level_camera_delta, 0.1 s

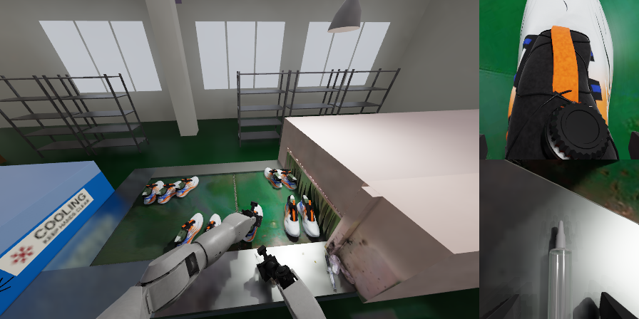R 106 893 335, -36 76 55, 84 0 55, 49. L 69 841 568, 19 83 52, 93 2 -37, 89. Base. Camera 938, -1 54 84, 100 2 0

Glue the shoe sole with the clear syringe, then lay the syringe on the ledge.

R501497498499500500502 L500499496499500501501 B500500500
